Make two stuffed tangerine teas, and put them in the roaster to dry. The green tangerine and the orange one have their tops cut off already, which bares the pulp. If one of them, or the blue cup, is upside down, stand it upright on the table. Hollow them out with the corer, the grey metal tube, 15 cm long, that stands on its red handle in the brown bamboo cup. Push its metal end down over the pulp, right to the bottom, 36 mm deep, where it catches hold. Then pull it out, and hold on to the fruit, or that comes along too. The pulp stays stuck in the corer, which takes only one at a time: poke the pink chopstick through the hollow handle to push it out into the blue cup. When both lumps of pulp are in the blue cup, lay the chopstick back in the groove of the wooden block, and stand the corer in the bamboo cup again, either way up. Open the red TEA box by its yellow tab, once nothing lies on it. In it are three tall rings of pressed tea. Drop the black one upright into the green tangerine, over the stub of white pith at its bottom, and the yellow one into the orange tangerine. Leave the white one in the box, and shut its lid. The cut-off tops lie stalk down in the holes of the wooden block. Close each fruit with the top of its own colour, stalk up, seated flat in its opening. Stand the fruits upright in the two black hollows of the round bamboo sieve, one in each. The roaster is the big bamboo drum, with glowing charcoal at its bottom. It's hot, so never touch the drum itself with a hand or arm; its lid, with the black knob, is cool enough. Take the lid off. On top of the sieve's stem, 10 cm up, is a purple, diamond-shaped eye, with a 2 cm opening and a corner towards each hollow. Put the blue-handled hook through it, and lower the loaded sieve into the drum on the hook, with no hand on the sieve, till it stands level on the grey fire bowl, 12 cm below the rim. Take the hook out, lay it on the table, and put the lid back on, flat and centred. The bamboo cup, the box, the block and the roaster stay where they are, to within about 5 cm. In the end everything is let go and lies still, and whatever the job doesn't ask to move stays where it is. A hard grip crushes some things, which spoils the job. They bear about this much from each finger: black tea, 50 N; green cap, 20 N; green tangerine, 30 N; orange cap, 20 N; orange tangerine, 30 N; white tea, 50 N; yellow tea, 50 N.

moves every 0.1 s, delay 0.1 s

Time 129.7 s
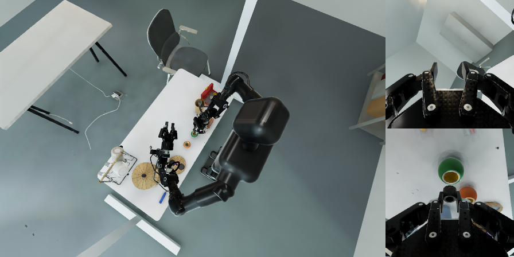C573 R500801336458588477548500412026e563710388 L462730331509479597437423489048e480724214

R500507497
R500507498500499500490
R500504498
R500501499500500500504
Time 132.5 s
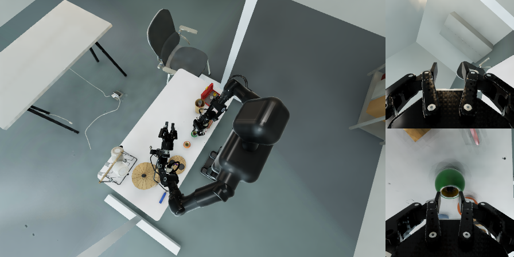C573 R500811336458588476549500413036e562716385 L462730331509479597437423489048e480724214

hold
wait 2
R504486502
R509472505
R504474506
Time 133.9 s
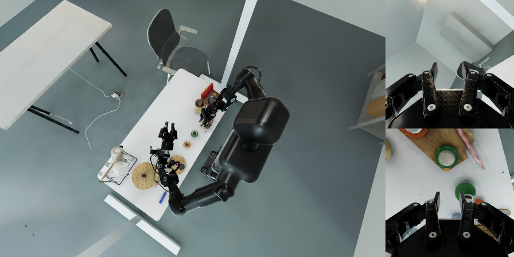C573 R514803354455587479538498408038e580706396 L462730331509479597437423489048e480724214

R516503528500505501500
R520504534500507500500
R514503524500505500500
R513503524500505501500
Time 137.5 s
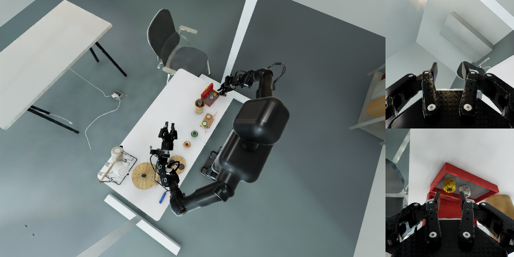C573 R552810430441580509486500401038e607704396 L462730331509479597437423489048e482726214

hold
hold
R495506501
R491512501
R492510499
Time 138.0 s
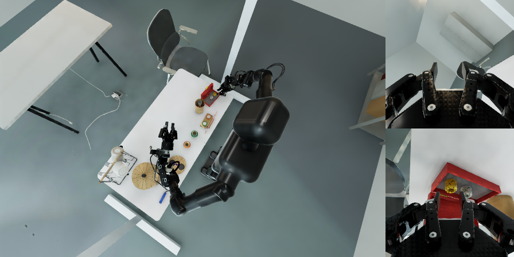C573 R551812431441580509485500401038e606706396 L462730331509479597437423489048e482726214

R494509499
R494508501
R494509500
R495507500
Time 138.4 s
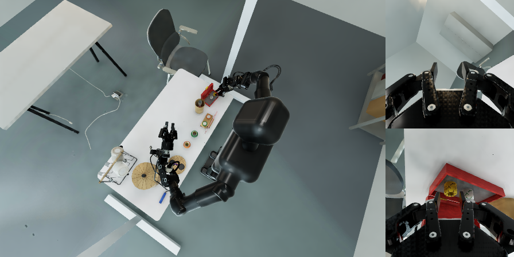C573 R549815431441580509486500401038e603710396 L462730331509479597437423489048e482726214

R497505499
R497504500
R496505501
R496505500
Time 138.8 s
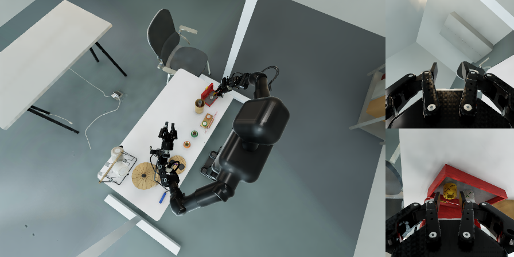C573 R547817432441580509486500401038e602712396 L462730331509479597437423489048e482726214

R497504499
R498503500
R499502500500500500493
R500501500500500500493
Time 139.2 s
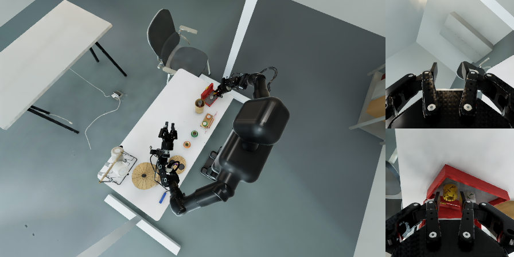C573 R546819432441580509486500401037e601714395 L462730331509479597437423489048e482726214

R500500500500500500487
R500500500500500500487
R500500500500500500489
R500500500500500500493
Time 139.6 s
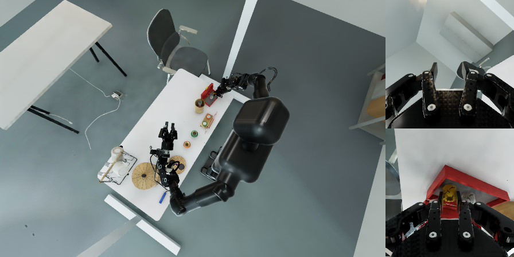C573 R546819432441580509486500401025e601714395 L462730331509479597437423489048e482726214

R500500500500500500494
R500500500500500500494
R500500500500500500504
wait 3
R502485500
R504471499
R501466490500498500500
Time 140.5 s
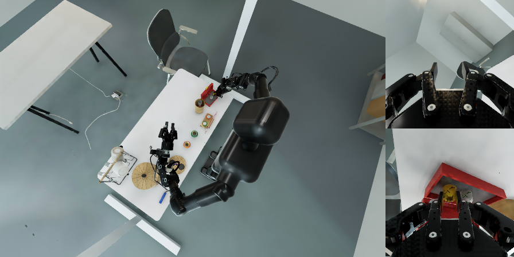C573 R546814430441580508486499401025e603709396 L462730331509479597437423489048e482726214

R497471477499495500500
R492481468498494500500
R491488468499495500500
R490493465499494500500
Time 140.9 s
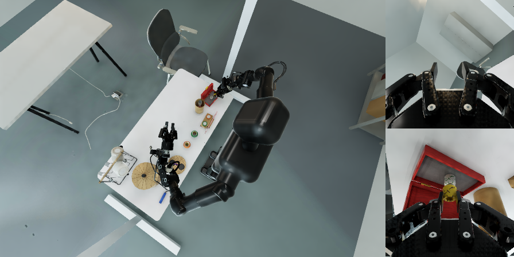C573 R544806421441580503492498400025e607700397 L462730331509479597437423489048e482726214

R494496479499496500500
R494497479499497500500
R492497473499496499500
R489496464498494500500
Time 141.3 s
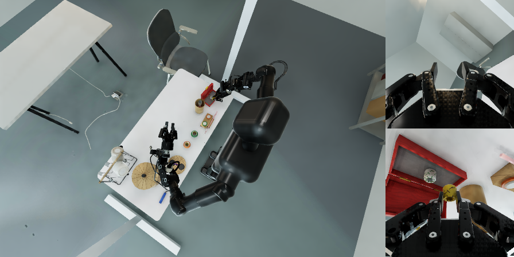C573 R541805410441581498498496400025e608698397 L462730331509479597437423489048e482726214

R493497479499496500500
R493499479499497500500
R490499472500496499500
R487499462499494500500
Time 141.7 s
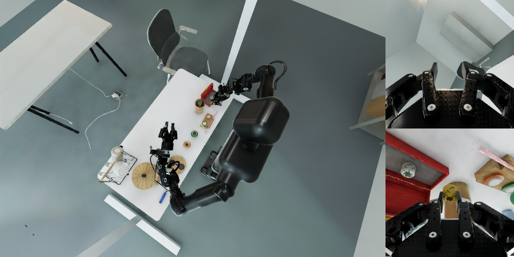C573 R537804400441581494503495400025e607698397 L462730331509479597437423489048e482726214

R491498477499496500500
R491499478499496500500
R487499473500495500500
R484498464499494500500
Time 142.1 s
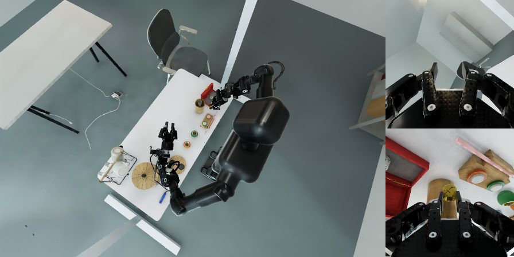C573 R533804389442581490509494401025e605699397 L462730331509479597437423489048e482726214

R489498478499496500500
R488498478499496501500
R484499473500495501500
R480498465500494501500
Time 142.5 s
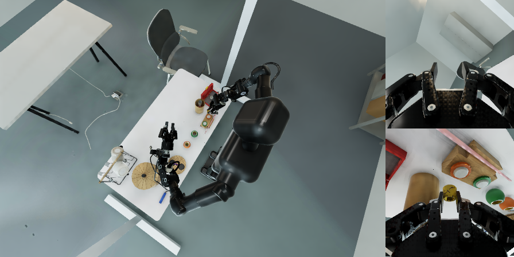C573 R528804379443581486515493401025e601701398 L462730331509479597437423489048e482726214

R487498478500496500500
R487498478499496500500
R483498474500496500500
R479497466500494501500
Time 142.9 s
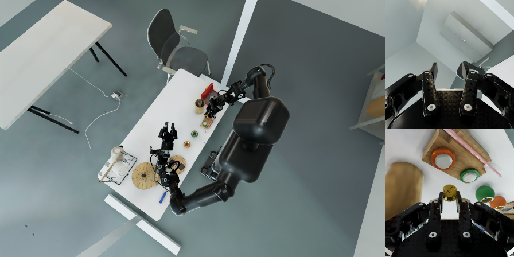C573 R522803369444581483521493402025e595704398 L462730331509479597437423489048e482726214

R487497478500496501500
R487497479500496501500
R483498474500496501500
R478496466500494501500
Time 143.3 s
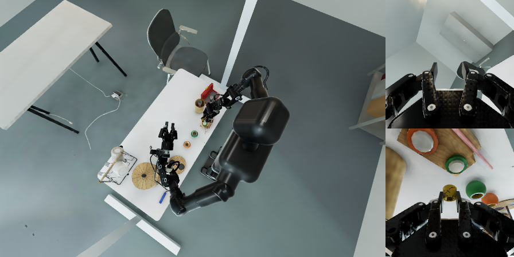C573 R515803360444581480526494404025e589707397 L462730331509479597437423489048e482726214

R487498478500496500500
R486497479500496501500
R483497475501496501500
R478495467501495501500
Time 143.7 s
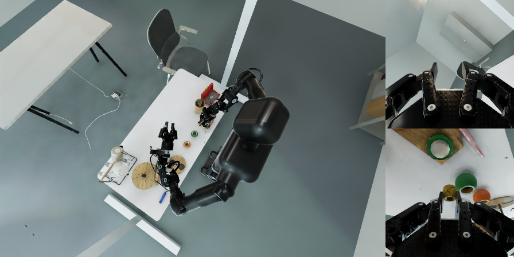C573 R508802348445580477532495406025e581710395 L462730331509479597437423489048e482726214

R486497479500497500500
R486497479500496501500e487509492
R483497476501496501500e482511489
R481496467501495501500
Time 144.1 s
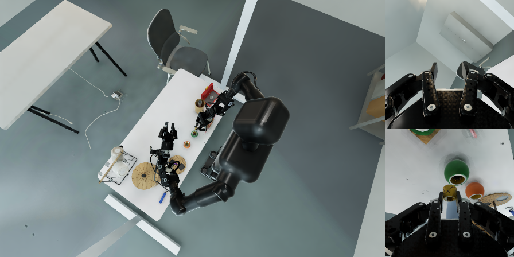C573 R501800339446580475537496407025e573714391 L462730331509479597437423489048e482726214

R488498479501497501500
R487496478500497501500
R483496475501496500500
R479494467501495501500
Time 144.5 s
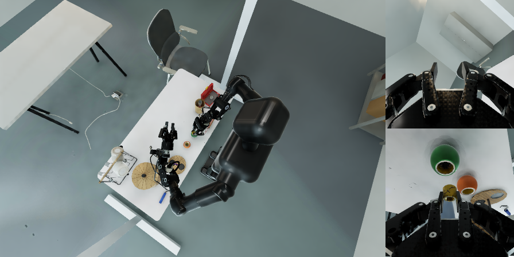C573 R495799329447581473542496409025e565716387 L462730331509479597437423489048e482726214

R487496479501497501500
R489497479501497501500
R486497478502497501500
R485496474501496501500
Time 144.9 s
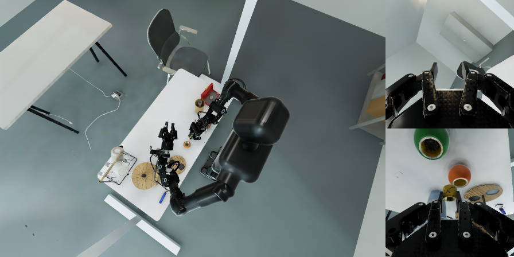C573 R490798322448581472545498411025e559718382 L462730331509479597437423489048e482726214

R488497479501497501500
R492498486
R495503492
R497508496500499500500
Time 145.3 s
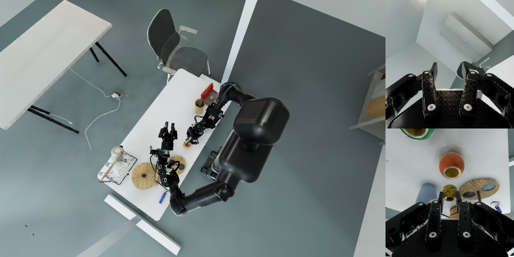C573 R486797314448580471548500412025e553719377 L462730331509479597437423489048e482726214

R498510497
R499509497
R499507497
R499507497
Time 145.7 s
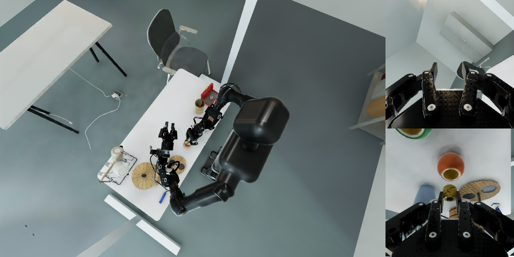C573 R485801313448580471548499412025e552721375 L462730331509479597437423489048e482726214

R499508498501499501500
R500507498
R501504499
hold
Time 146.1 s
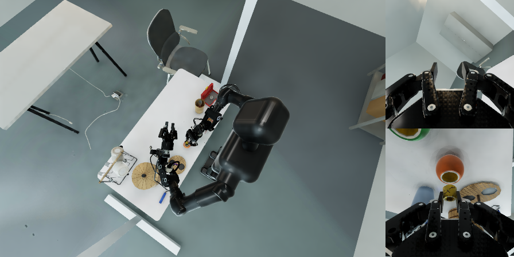C573 R484803312448580471549500413025e552722373 L462730331509479597437423489048e482726214

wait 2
R500507501
R500512501
R501511500
R501508499
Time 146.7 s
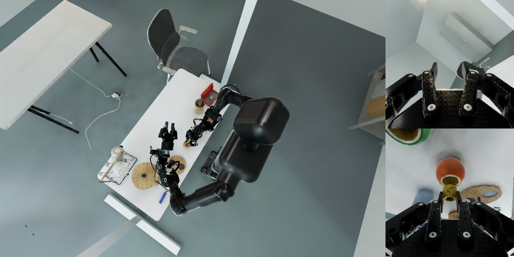C573 R484806313447580471549501413025e552723372 L462730331509479597437423489048e482726214

R501508499
R501506500
R500505500
R500505500
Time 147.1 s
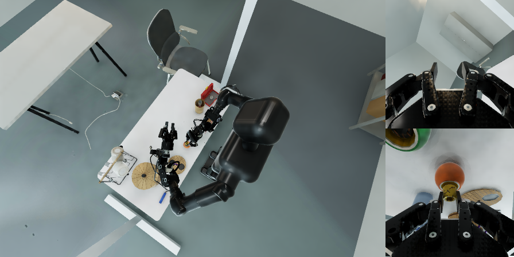C573 R484808312448580471549500413025e552725372 L462730331509479597437423489048e482726214

R501507500
R501507500
R500504500
hold
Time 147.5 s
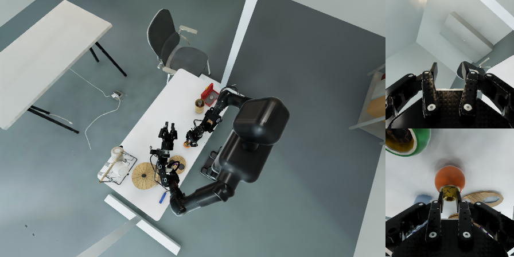C573 R485811312447580471549500413025e552726371 L462730331509479597437423489048e482726214

Re503504500
Re503504500
hold
hold
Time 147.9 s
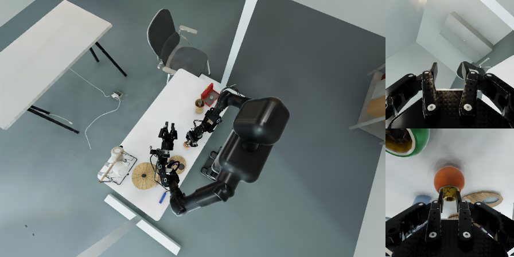C573 R485811312448580471549500413025e553727371 L462730331509479597437423489048e482726214

hold
R500500501500500500514
R500500500500500500514
R500500500500500500510
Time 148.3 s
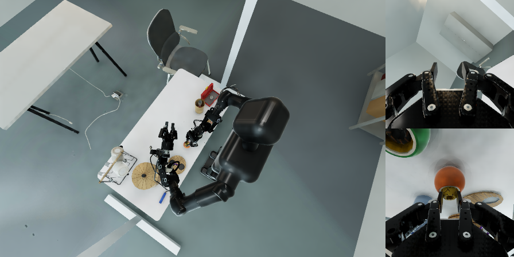C573 R485811312448580471549500413036e553727371 L462730331509479597437423489048e482726214

hold
hold
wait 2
R505487503
R510473506
